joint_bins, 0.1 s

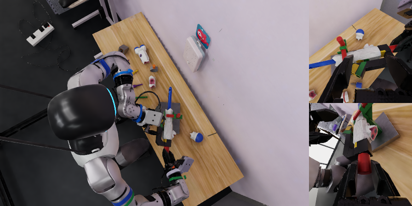R joints -23 -49 33 31 48 26 76, 214 -121 111, 0 93 -37, 59 -30 -75, 22. L joints -53 38 -80 -37 -83 18 66, 221 -21 175, 64 -43 -64, -57 -82 -1, 60. Camera 148 -161 1067, 8 26 -96, 95 -30 0

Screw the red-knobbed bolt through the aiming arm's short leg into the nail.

127 128 128 127 129 128 128 141 128 128 128 128 128 128 128 193
